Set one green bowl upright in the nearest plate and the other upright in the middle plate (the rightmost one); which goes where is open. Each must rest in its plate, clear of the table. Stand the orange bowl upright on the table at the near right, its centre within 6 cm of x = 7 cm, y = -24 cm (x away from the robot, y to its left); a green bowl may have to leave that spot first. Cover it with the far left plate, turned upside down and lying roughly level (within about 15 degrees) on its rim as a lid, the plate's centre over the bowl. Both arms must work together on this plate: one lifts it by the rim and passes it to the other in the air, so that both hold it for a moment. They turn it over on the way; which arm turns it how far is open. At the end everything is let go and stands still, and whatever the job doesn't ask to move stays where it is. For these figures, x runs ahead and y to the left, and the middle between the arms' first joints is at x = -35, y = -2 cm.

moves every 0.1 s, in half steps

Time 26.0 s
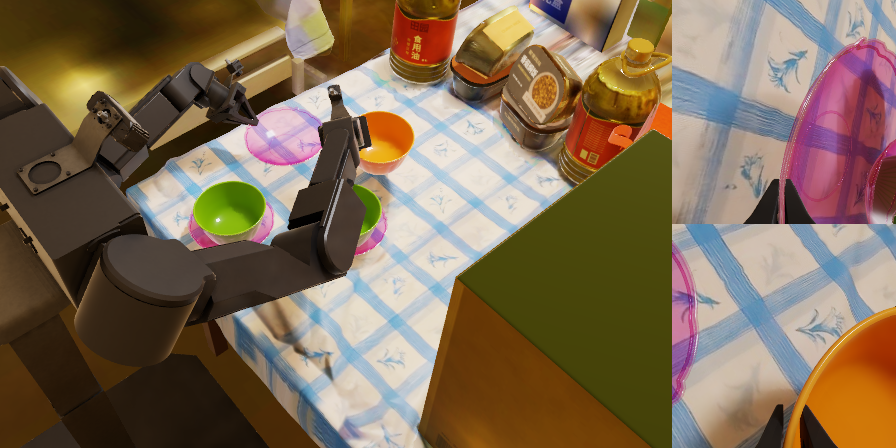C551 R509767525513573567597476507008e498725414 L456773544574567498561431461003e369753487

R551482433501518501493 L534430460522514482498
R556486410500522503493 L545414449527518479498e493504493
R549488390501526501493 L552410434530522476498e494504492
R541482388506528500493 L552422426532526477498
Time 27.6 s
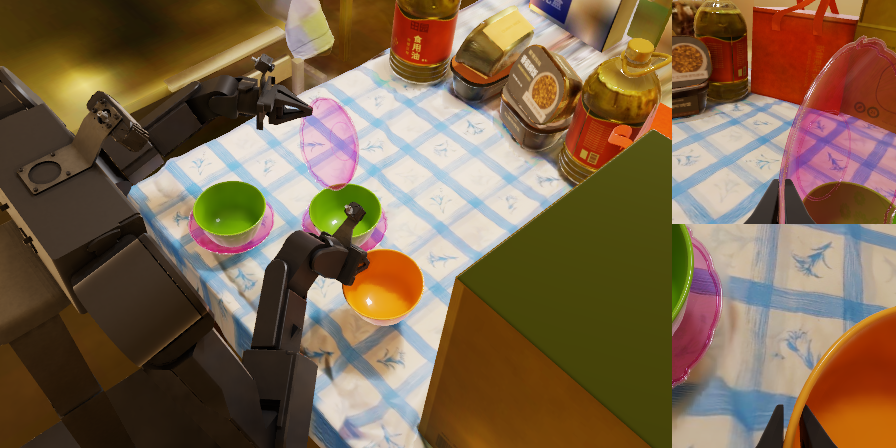C551 R514773444560570538569478431008e480759352 L489735510598505480480494402003e376753489

R496570475 L549500455525522479498
R498560485493502505493 L545500460522518479498
R501534493 L537500466515514484498
R501518496 L529502472508512491498
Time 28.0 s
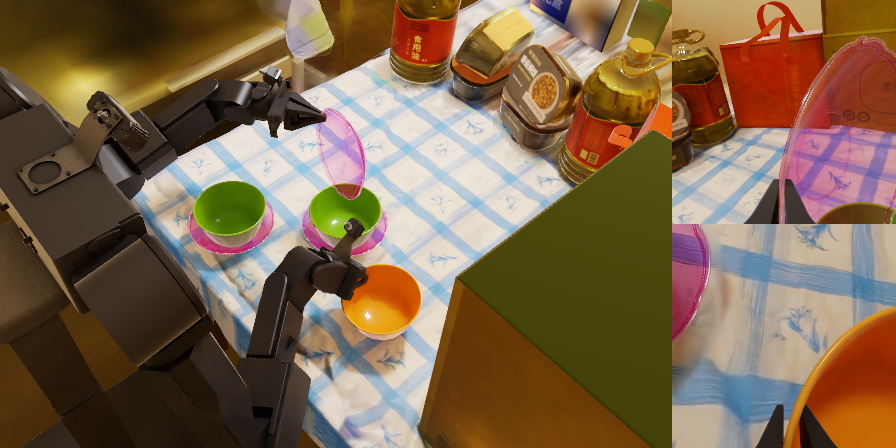C551 R514781442560571537569477431008e476760349 L495734504595497469470514406003e382751491

R500512497499502501539 L519506482503506497498
R500512497499502501539 L514506491
R500512494497502500531 L509508490
R500512494497502500511 L509508490
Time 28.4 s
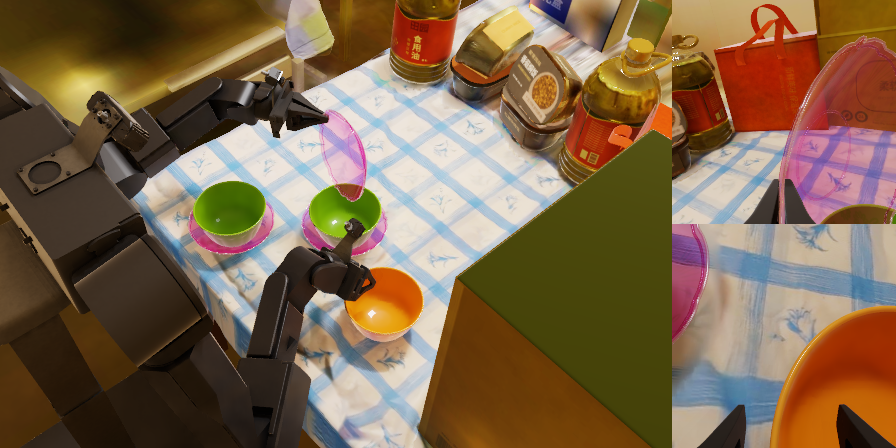C551 R514781442560571536569477431045e476760349 L496734503594497467468516406003e383750492

R498512496 L508508488
R497510497 L509508490
R496506499 L508508491
R496502502 L504506496
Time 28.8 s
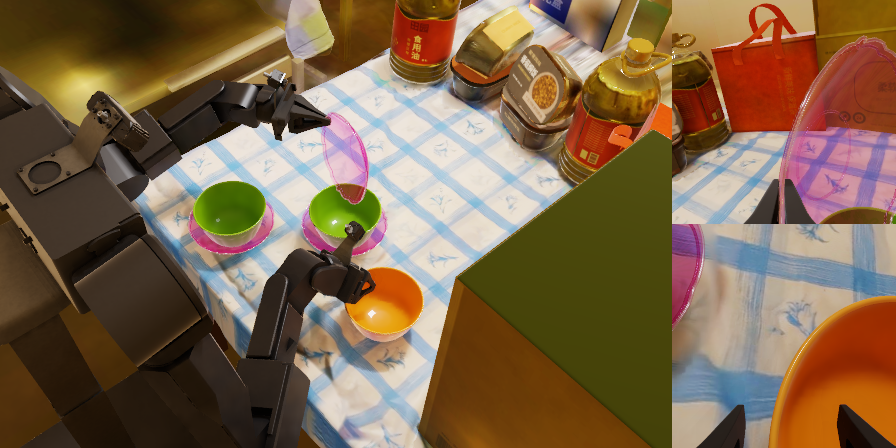C551 R514782441560572536569477431045e476761349 L497734502594496467468515406003e384751491

hold
hold
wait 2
R491480498 L508498483508504494498
R483460495 L514494467515508489498
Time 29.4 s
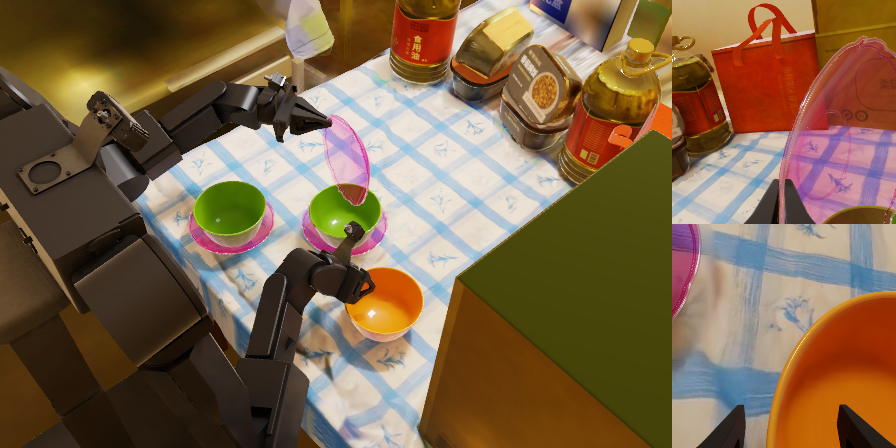C551 R514782440560573533568476431045e476761349 L498735501594496466467519407003e385751491

R474426495 L527480441523516481498
R470402494508496497500 L536470425531520475498
R496390480516496488500 L540460412533524470498
R521394465519496482500 L540460409537526469498
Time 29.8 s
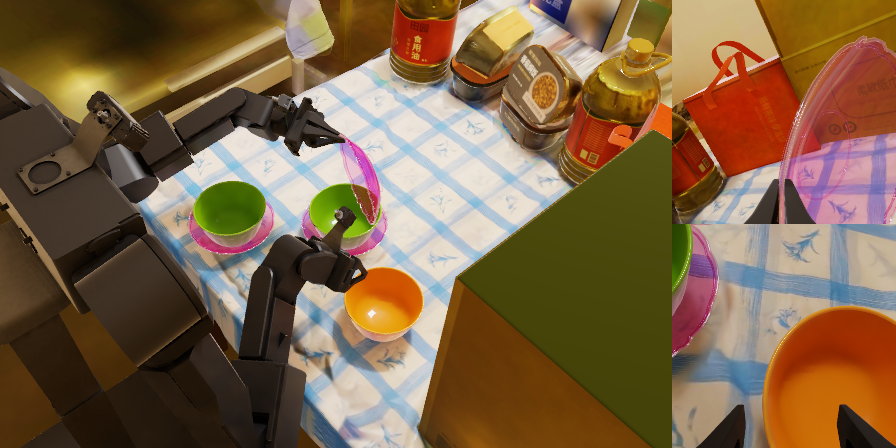C551 R510766437562569537568478430045e477760347 L505733487587490452461544419003e391749492

R544404446517498478500e519480438 L540466409537526472498
R551410441520500478500e513478433 L540466412537524472498
R536436452516502485500 L537466412534524472498
R525452464509500487500 L535470415533524473498
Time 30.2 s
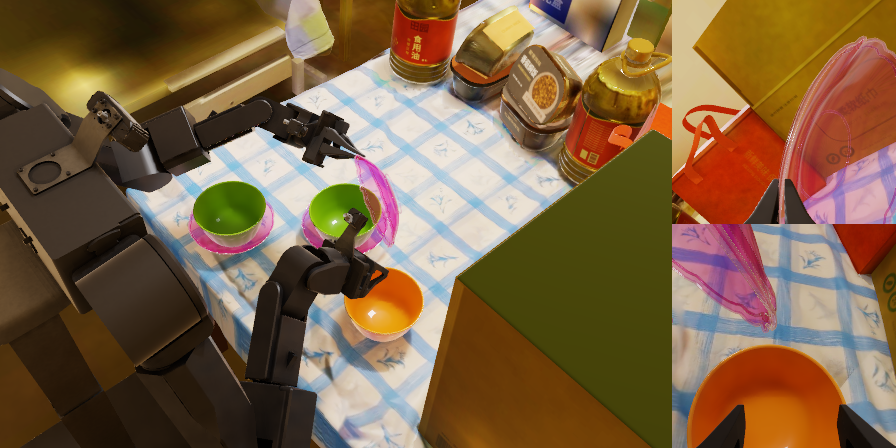C551 R519752428570556544564476427045e479756337 L513728470576488436461570440003e401744495

R511472485505498494500 L526478437523516481498
R502486491 L519484458515512487498
R500494497 L508496483508504494498
R500494497 L504498498
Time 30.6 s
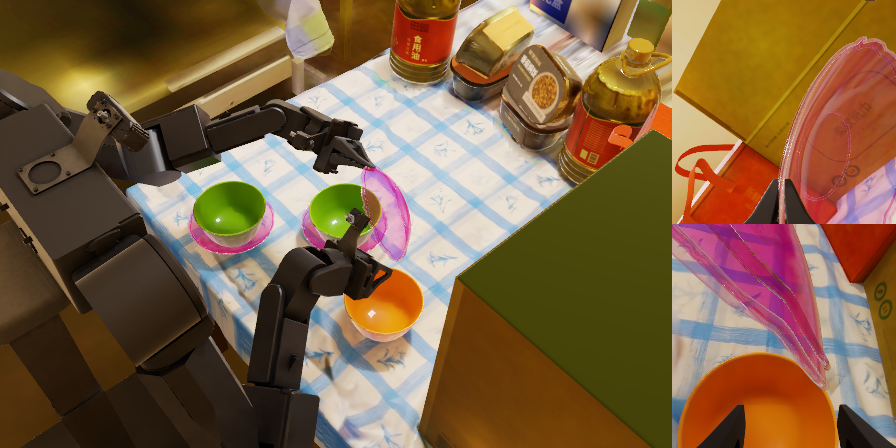C551 R520750427571555545564477427045e480755335 L516726462570489430463578451003e406741496

R500494497 L500494503
R500494497 L500496503
R500494497 L500494503
L499494501
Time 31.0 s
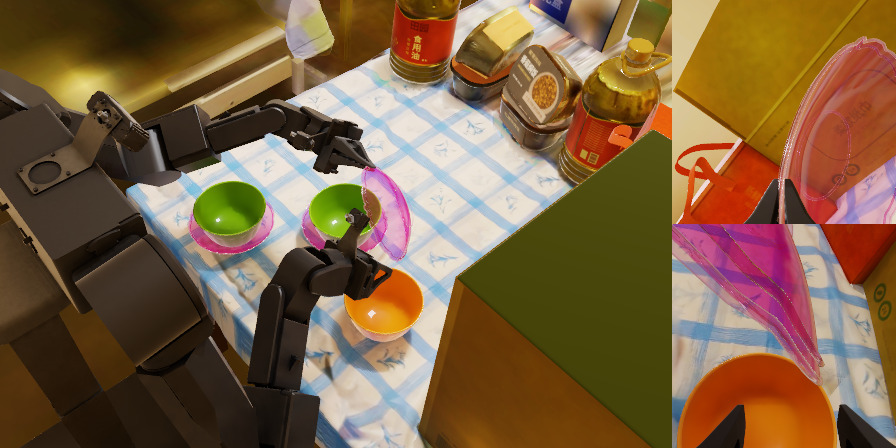C551 R520750427571554545564477427045e481755335 L516726463570489430463578451003e406741496

L500496503
hold
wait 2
R516500509501500499488
R532500518501502499488
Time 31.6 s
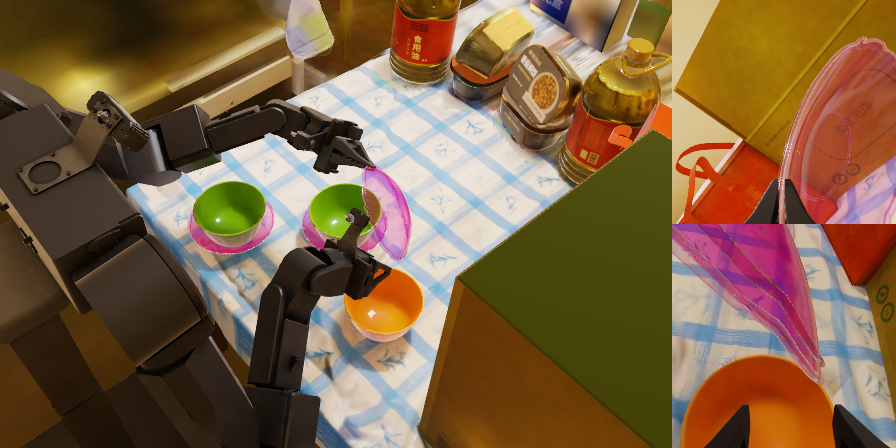C551 R520750427570554546565478427036e481755335 L516726463570489430463579451003e406741496

R542502522500504497484
R546500526501504499492
R529500516500502500495
R513502509
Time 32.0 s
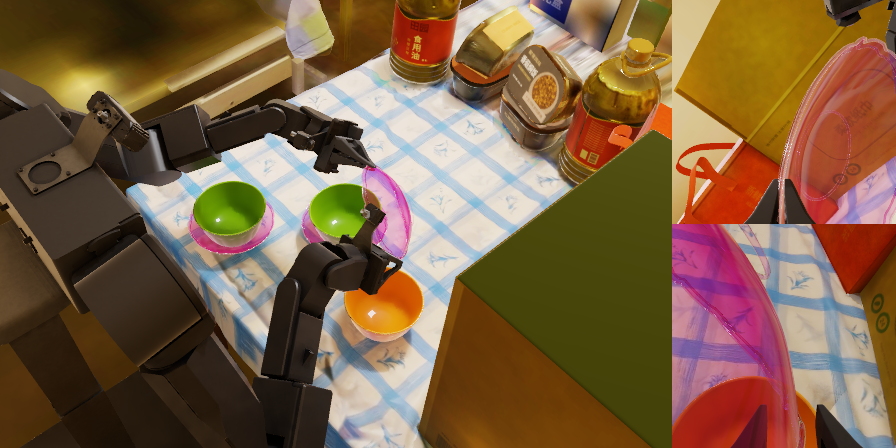C551 R526750429571554545564477426024e484754337 L516726463570489430463579451003e406741496

R502502507
R503502506
R503502506
R502502507
R502502507
R500500506
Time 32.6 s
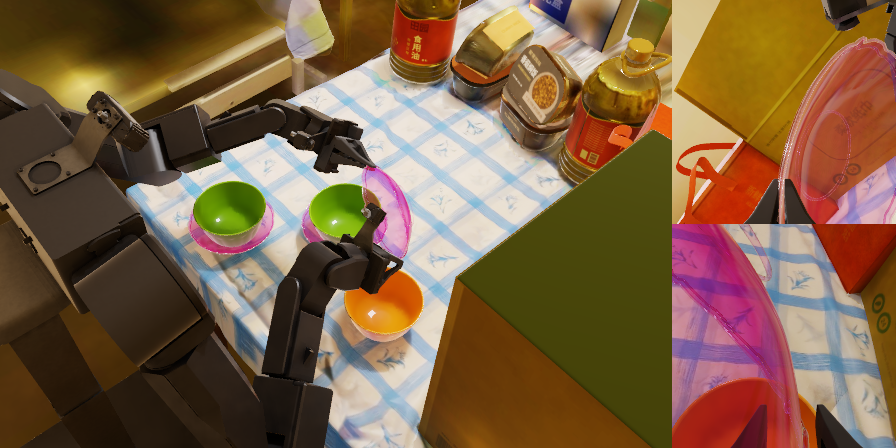C551 R526750430571554545564477426024e484754338 L516726463570489430463579451003e406741496

hold
R500500503500500500476
R500500503500500500476
R500500500500500500489
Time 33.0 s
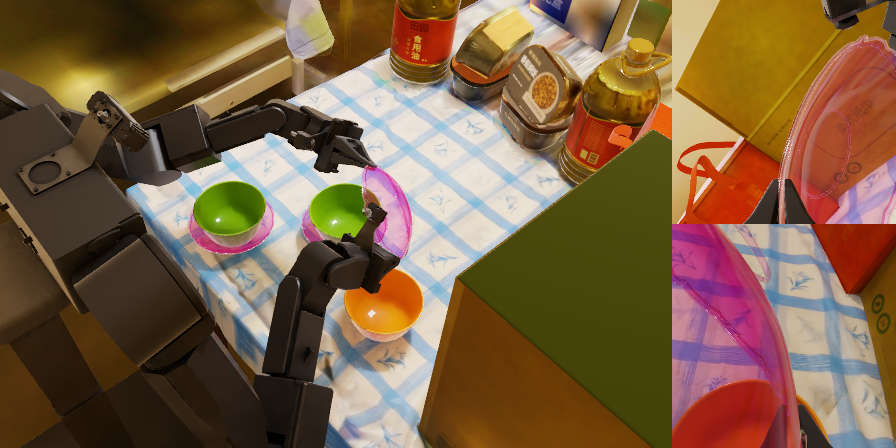C551 R527750430572554545563477426005e484754338 L516726463571489430463579450003e406741496

hold
hold
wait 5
L499498499500502500538
L499500499500502500538
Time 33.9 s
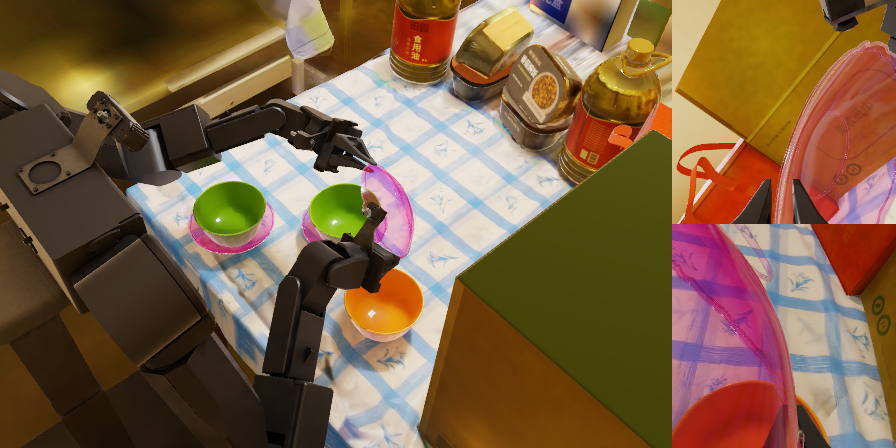C551 R527750430572553545564477426004e484754338 L516726463570489430463579451021e406741496

L501498501500500500529
L500502500500500500509
hold
L500504500
L500504500
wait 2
L481502518
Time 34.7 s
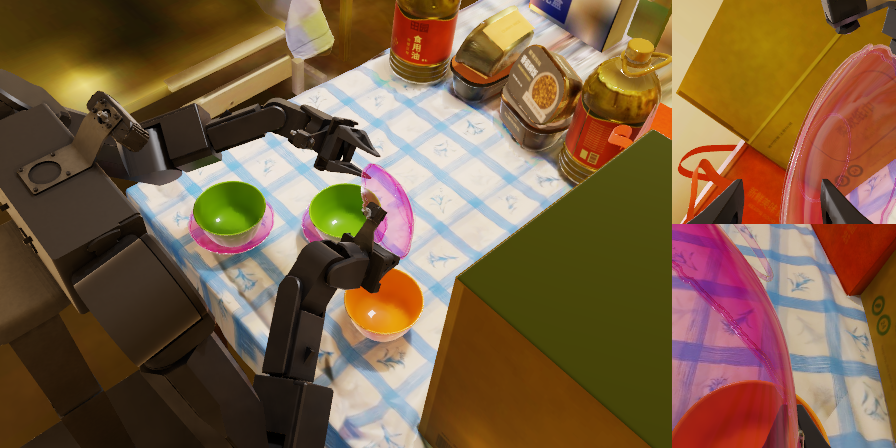C551 R527750430572553545564477426004e484754338 L516725463570488429463579451039e405740497

L462502536
R503502494498500490497 L429504574
R504504487496498480497 L411504597
R507512474493498466497 L404512607501494501500
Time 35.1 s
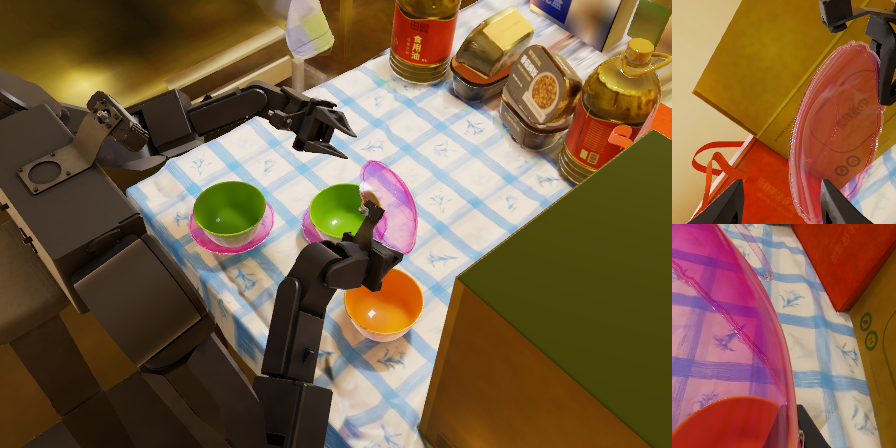C551 R528747430577544546561471426004e483754337 L503723476569488429464580452039e395737504

R504530463488498459497 L406520599500496503500
R504540457484496458497 L428518570
R505536459484496455497 L448514553
R508534456484498455497 L473508527
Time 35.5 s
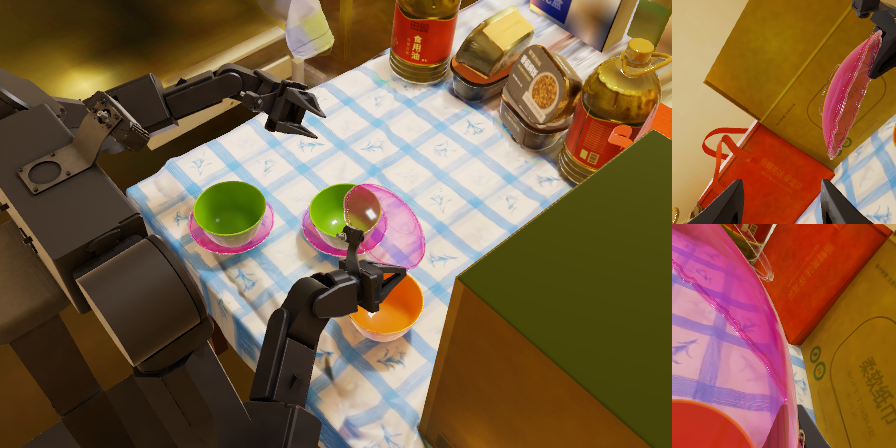C551 R530750423587518545547448429004e479752327 L491725488569489429463580452039e383733509

R510538457484498455497 L488512513
R508538459484498455497 L493510505e493512490
R510540457483498454497 L493510505
R509552454483498457497 L494510503
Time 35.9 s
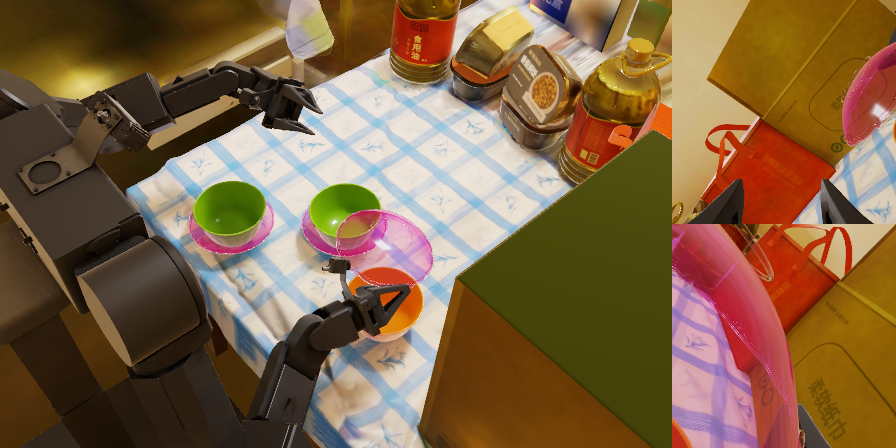C551 R531753416588489546526430433004e476751321 L490725490570489429464580452039e382733509

R513570450484498461497 L497510497
R512576454485500472497 L497508497
R511576464485502484497
R503544481491500492497
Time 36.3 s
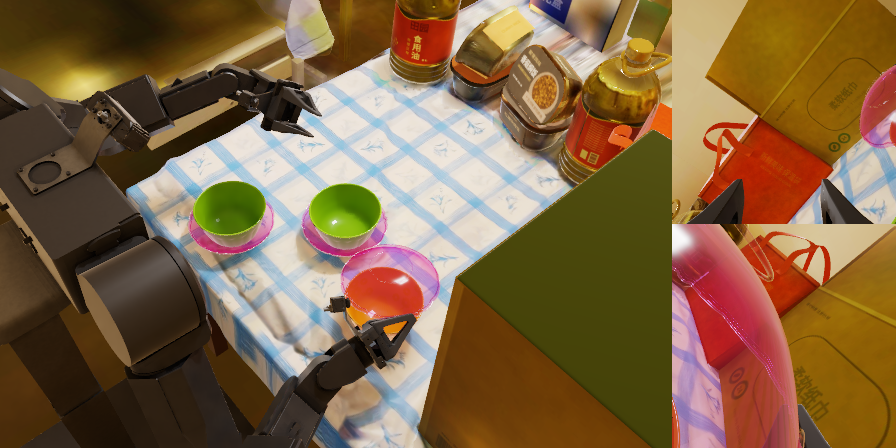C551 R534763408584476548512422439004e475751320 L490726490570489430463579451039e381734509

R498524493
R494506500e489506500
R493504502e489506500
R496506499
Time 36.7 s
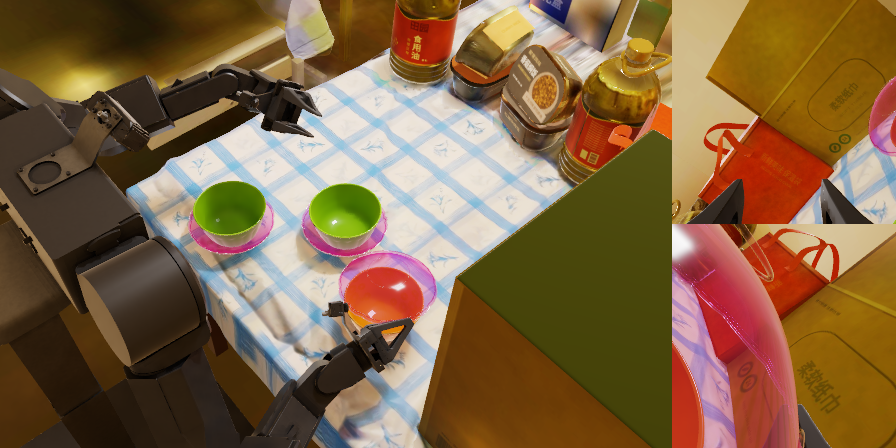C551 R533766409584477549513421440004e474752320 L490726490570488430464579451039e381734509

R500500497
hold
hold
R501510496500498500497
R500522494500494503497
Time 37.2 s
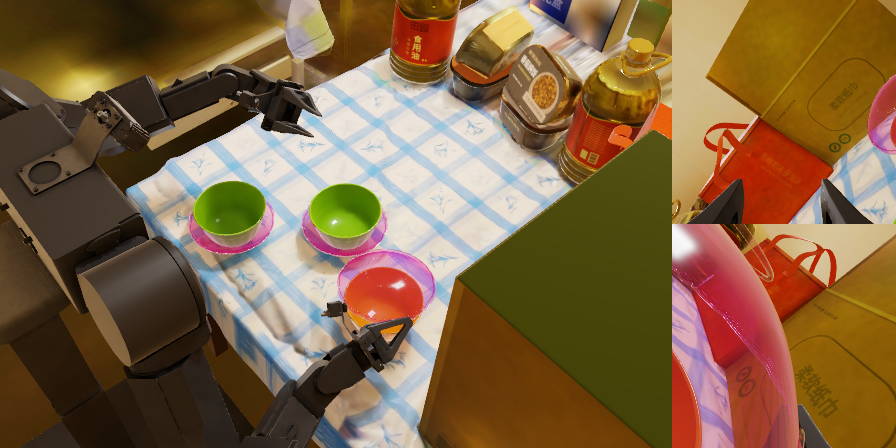C551 R533766409583475550514422439004e473752320 L490726490570488430464579451039e381734509

R502534491497494506497
R501538493496494504497
R502536491496494504497
R498536493496494504497
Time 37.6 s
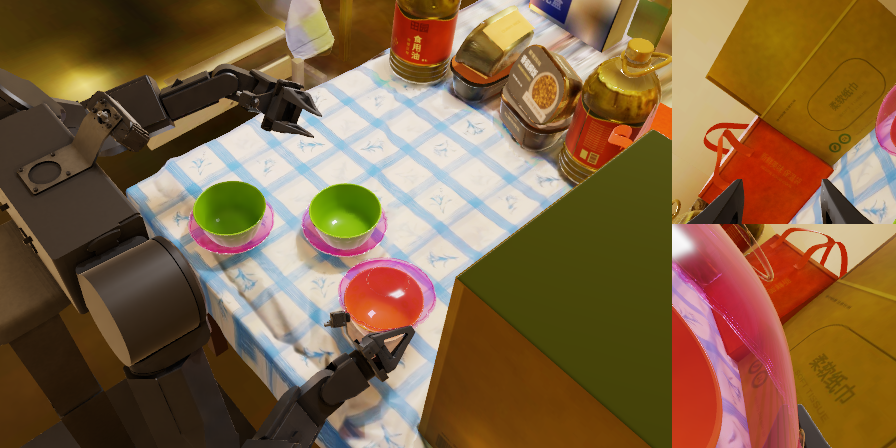C551 R534771408582478553517422440004e474751319 L490726490570488430464579451039e381734509

R499524486484494499515
R502516477473496494515
R504510472449496488533
R503510476430496487522
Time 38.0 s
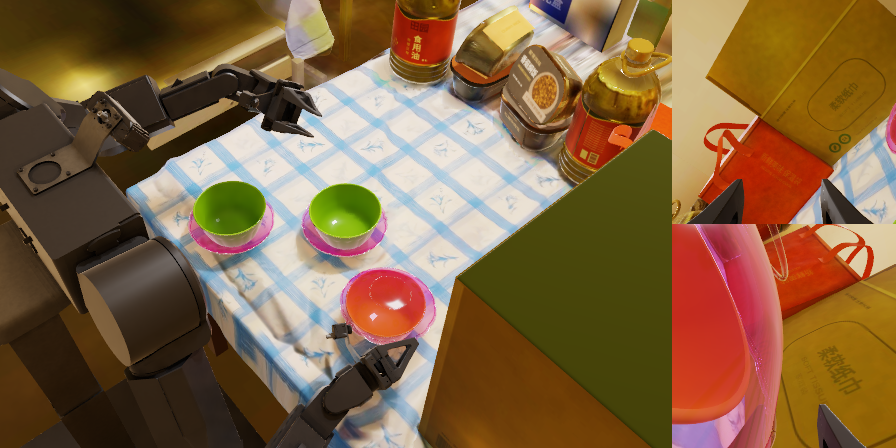C551 R535776403581490558514408465031e477746314 L490726490570488430464579451039e381734509

R503502479443494500528
R503496481459494509518
R485488484482494508516
R471480479497494503507
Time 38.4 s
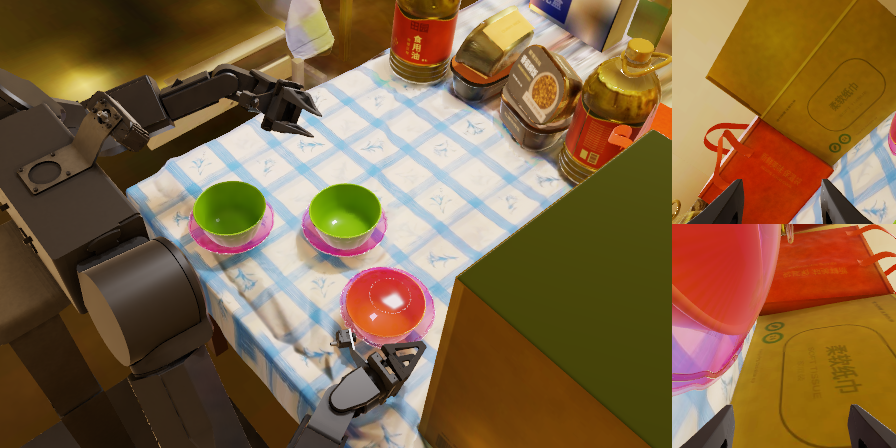C551 R536774399580506560516402489058e484735305 L490726490570488430464579451039e381734509

R464478475
R465470476
R474466487
R481472494
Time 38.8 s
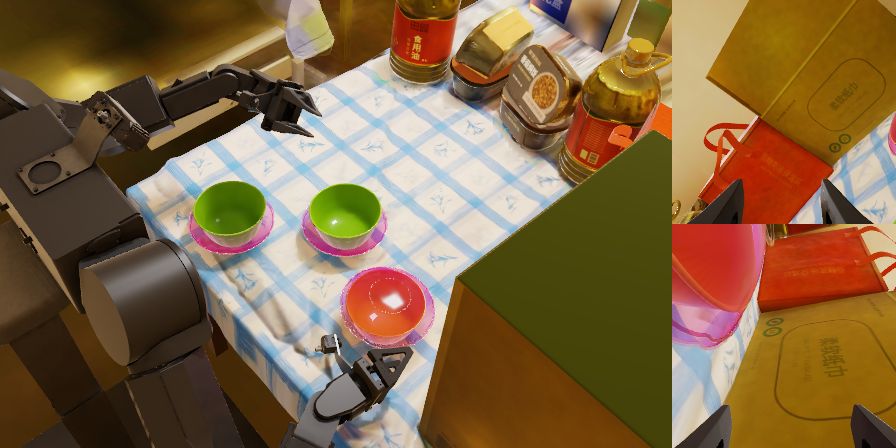C551 R530771395579508561519402489059e483730300 L490726490570488430464579451039e381734509

R491484498
R496490499
R500496500
hold
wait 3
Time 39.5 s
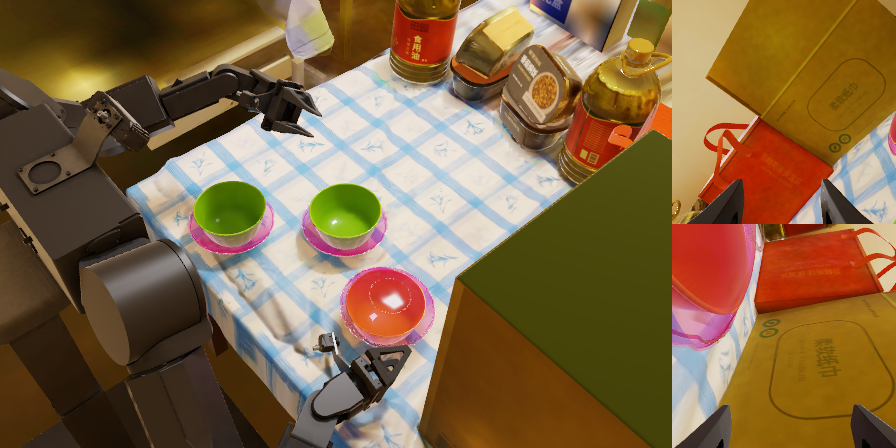C551 R529770394579508561518402489059e483729299 L490726490570488430464579451039e381734509

hold
hold
hold
hold
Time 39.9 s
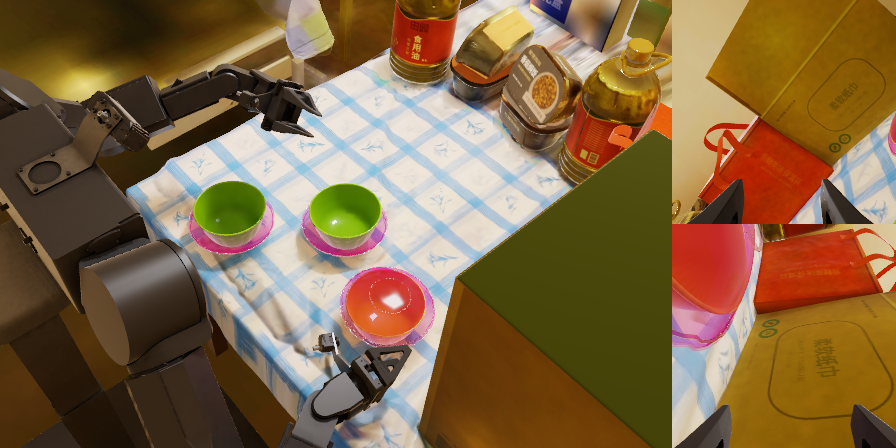C551 R529770394579508561518402489059e483729299 L490726490570488430464579451039e381734509

hold
hold
hold
hold
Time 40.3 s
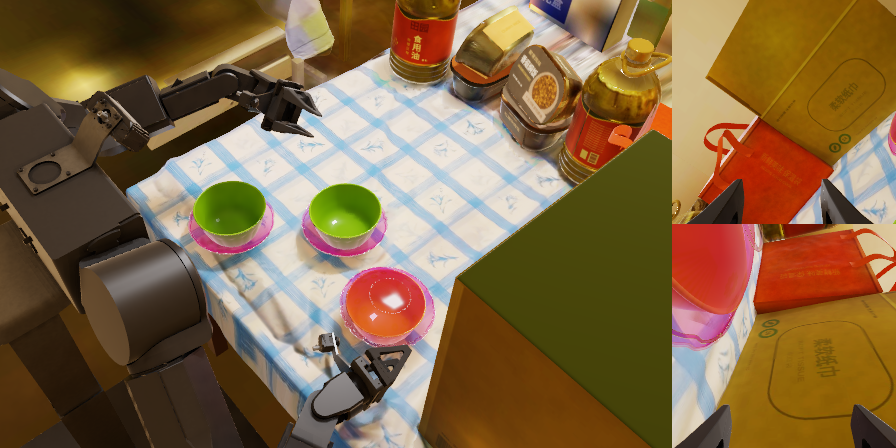C551 R529770394579508561518402489059e483729299 L490726490570488430464579451039e381734509

hold
hold
hold
hold
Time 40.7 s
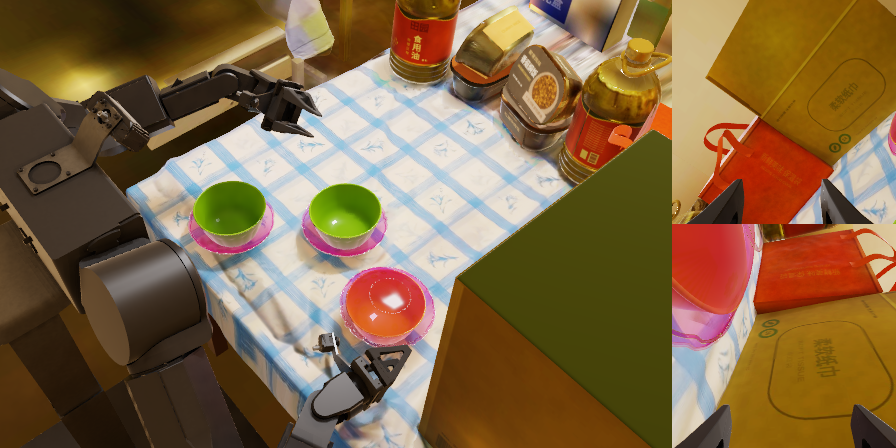C551 R529770394579508561518402489059e483729299 L490726490570488430464579451039e381734509

done
